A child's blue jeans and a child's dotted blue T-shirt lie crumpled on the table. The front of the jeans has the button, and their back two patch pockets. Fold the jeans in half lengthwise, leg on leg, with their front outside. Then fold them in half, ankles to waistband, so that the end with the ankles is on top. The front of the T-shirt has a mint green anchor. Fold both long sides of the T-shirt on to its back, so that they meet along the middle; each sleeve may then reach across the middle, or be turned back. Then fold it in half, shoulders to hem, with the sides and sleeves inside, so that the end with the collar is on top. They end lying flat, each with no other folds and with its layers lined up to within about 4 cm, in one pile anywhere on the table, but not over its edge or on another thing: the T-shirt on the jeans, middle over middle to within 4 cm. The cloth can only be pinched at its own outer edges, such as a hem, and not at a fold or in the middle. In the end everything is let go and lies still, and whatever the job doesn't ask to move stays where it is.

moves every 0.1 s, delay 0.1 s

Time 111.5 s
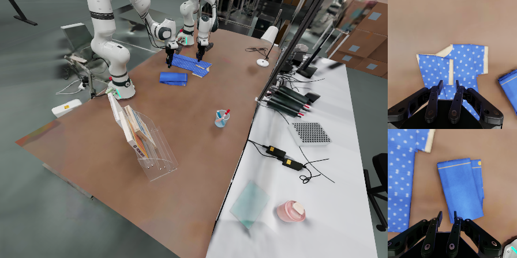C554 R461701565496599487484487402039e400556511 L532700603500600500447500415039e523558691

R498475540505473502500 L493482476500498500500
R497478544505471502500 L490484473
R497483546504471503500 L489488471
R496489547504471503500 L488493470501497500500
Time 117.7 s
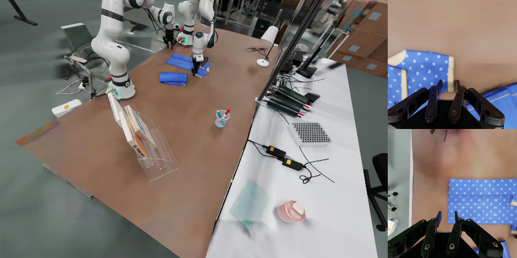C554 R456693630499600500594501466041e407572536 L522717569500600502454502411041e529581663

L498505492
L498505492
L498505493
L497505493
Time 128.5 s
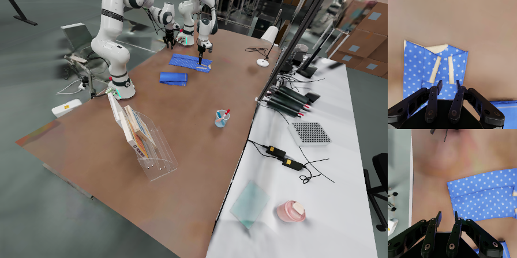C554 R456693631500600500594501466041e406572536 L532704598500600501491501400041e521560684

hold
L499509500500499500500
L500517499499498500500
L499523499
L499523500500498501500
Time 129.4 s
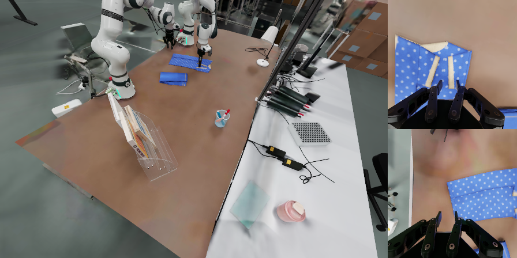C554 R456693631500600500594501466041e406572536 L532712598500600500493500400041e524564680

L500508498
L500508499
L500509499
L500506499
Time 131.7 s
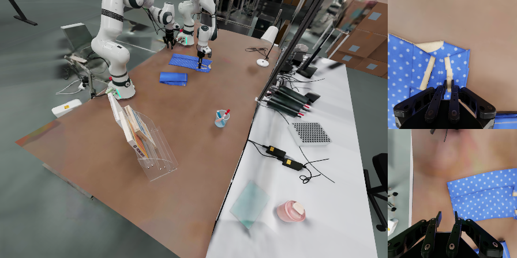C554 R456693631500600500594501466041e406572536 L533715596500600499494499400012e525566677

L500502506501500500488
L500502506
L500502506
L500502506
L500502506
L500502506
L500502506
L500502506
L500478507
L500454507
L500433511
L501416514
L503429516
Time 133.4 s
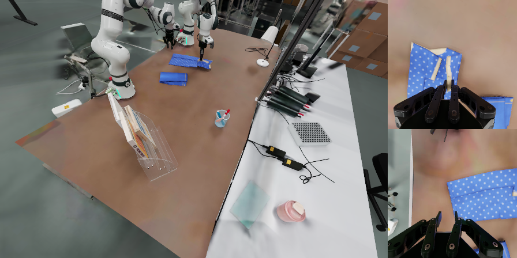C554 R456693631500600500594501466041e406572536 L534694598500600498495498400012e516556690

L508488561
L508496562
L507504558
L507511554
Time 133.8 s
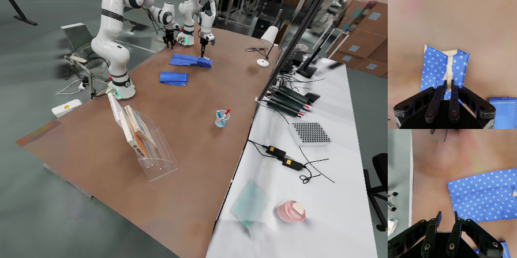C554 R456693631500600500594501466041e406572536 L537693611499600501495500400012e512553697

L507517550
L508521546
L508526540
L507530534
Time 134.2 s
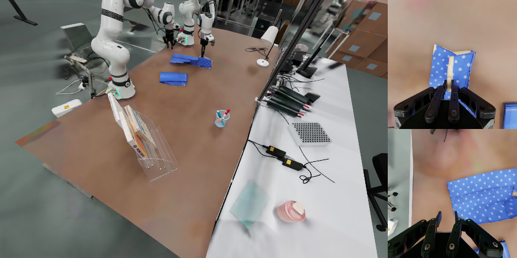C554 R456693631500600500594501466041e406572536 L538702624499600500495500400012e512552699

L506529527
L505527520
L504519514
L504512510
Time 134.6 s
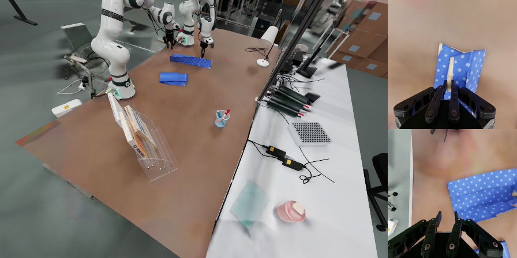C554 R456693631500600500594501466041e406572536 L539711630499600500493500400012e516554696

L503505508
L503499506
L502496506500499499519
L502494505500499499519
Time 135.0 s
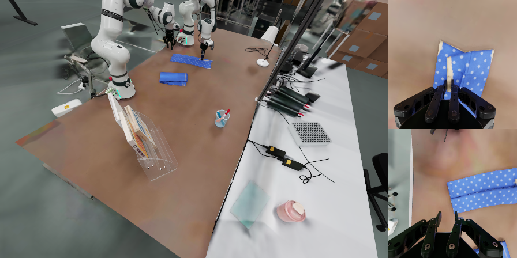C554 R456693631500600500594501466041e407572536 L540714631499600500494500400012e519555694

L502493505500499499518
L503493505500500499509
L503469505500500499505
L503446505500500499505
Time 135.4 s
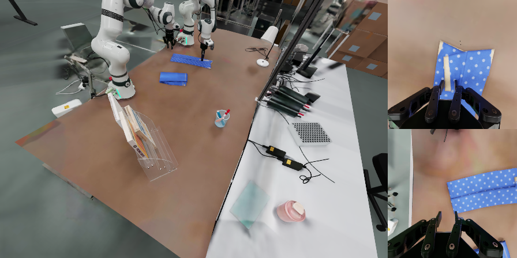C554 R456693631500600500594501466041e407572536 L540713631499600500494500400031e518555695

L502447506
L502457508
L500473510
L498487513
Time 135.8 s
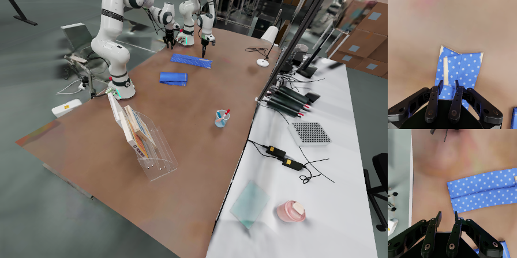C554 R456693631500600500594501466041e407572536 L541702629500600499495499400035e510551702

L498494513
L498495511
L499494509
L499494505
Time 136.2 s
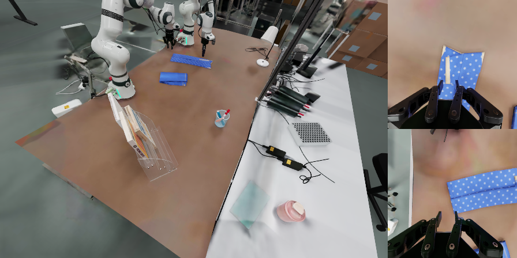C554 R456693631500600500594501466041e407572536 L540701632499600500494500400035e508551704

L499495502
L500497501
L500500500
hold
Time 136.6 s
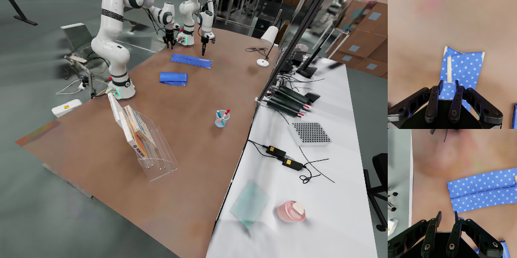C554 R456693631500600500594501466041e407572536 L540700632500600500494500400035e506550705

L500502499
L500502498
L500502498
L500502498
L500502498
L500502498
L500502498
R500502500500499500500 L503498498500508500500
R501504500 L506494497500516500500
R501505499500497500500 L509490496500522500500
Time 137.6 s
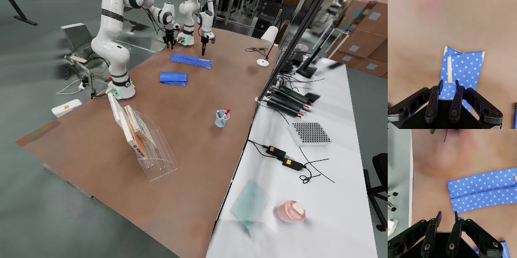C554 R456693631499600500594501466041e407572536 L540700633500600500490500401035e506550705

R502506499500497499500 L512488497500525500500
R503506499500496499500 L514487498500526500500
R503506499500495499500 L516487499500527500500
R503506499500494499500 L516488499500527500500
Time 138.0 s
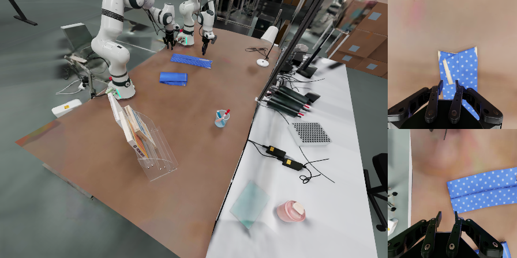C554 R456694630499600500594501467041e407573536 L543698631500600500465500406035e506550705

R504506498500493499500 L517489499500527500500
R504506498500493499500 L517491499501527500500
R505506498500493499500 L517492499501527500500
R505506498500494499500 L517494499501527500500
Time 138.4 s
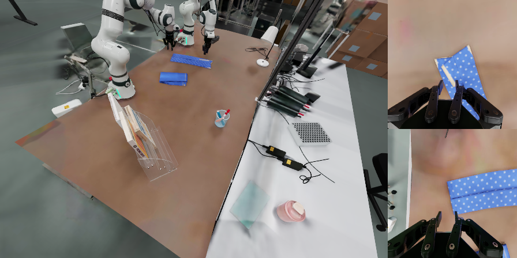C554 R456696630499600499595500470041e407574537 L548696631499600499438499422035e507550706

R505506497500494499500 L518496499501528500500
R505507497500494499500 L519498499501528500500
R505507497501493500500 L519499499501528499500
R505507497501493500500 L520501499501528499500
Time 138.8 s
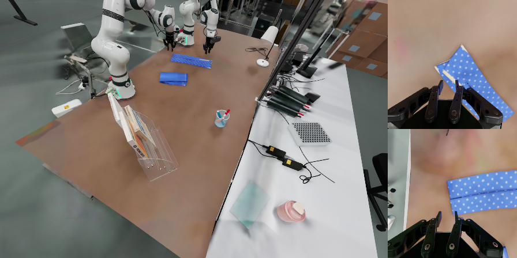C554 R456698630500600499596500473041e408574537 L552694630499600498419499442035e508550706

R505506497501493500500 L520502498502528499500
R504506497500494499500 L520503498502529499500
R504506497500494499500 L520503498502529500500
R503506497500494499500 L520504498502529500500
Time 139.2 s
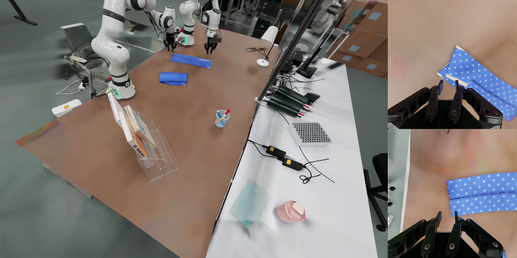C554 R457700630500600499597500475041e409575538 L556695629500600498406499467035e510551705

R504506497500493500500 L520505499502528500500
R504506497501493500500 L519507499502528499500
R505506497501493499500 L518509499502528499500
R505506497501494499500 L516511499501528499500
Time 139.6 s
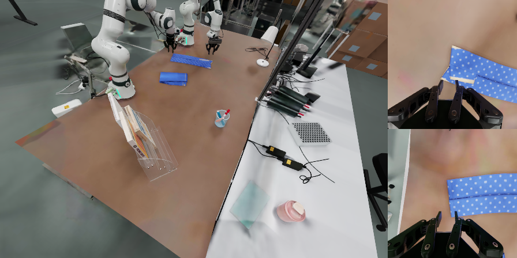C554 R458701629499600499598500479041e409576538 L561696629499600499400499495035e514551703

R504506497500494499500 L516513498501529499500
R502505497500494500500 L513510498501521499500
R502504497500494500500 L512511498500519499500
R503504497501494500500 L511510498500518499500
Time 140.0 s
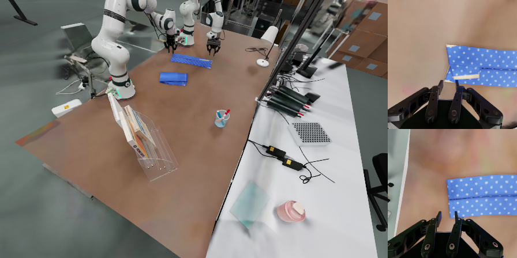C554 R458703629499600499598500481041e410576539 L563698629499600500401499516035e517552702

R504504497501495499500 L511510498500518499500
R504504497501495499500 L511511498500518499500
R503504497500495499500 L511511498500518498500
R502504496500494500500 L510512498500518498500
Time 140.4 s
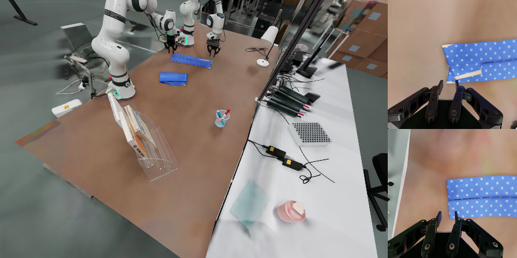C554 R458704629500600499598500482041e410577539 L564701629498600500406498533035e519553700

R502503497500495500500 L509509498500514498500
R502502497500495500500 L508506499500509499500
R503501497501496499500 L507504499500505499500
R503500498501496499500 L507502499500503498500
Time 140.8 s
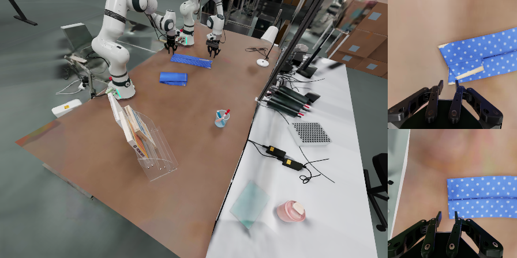C554 R458705629499600499599501484041e410577539 L565703629498600500411498545035e521554699

R502500498501496499500 L506502499
R501501497 L506502499
R500501497 L505502500
R499501497 L503501500
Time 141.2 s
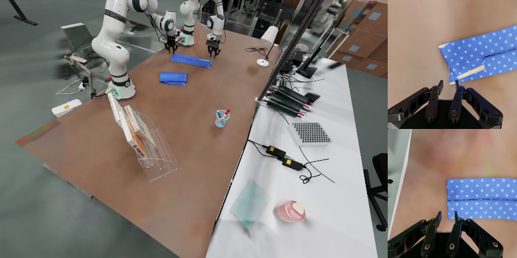C554 R459705629500600500599500487041e411577539 L566703628499600500412500547035e522554699

R499500497
R499499498
R499498499
R499497499
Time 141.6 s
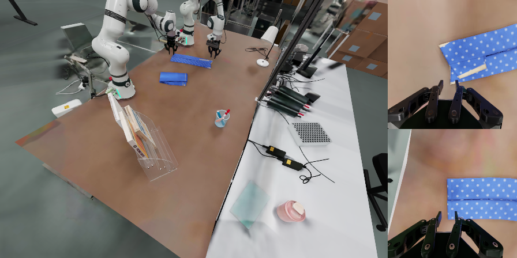C554 R459706628500600500599500488041e411577539 L567704629500600500412500547035e522555699

R500497499
R500497499
R500506499 L498509501500500500492
R499515498 L498518502500500500492
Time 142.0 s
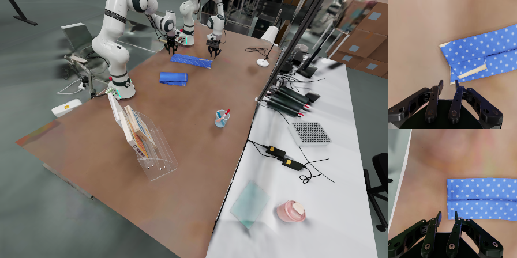C554 R459705628500600500599500488041e411577539 L567704628500600500411500546033e523555698

R499515499 L498518502500500501494
R500519500 L497522503
R501521502 L498520502
R502522503 L499519502500501500500
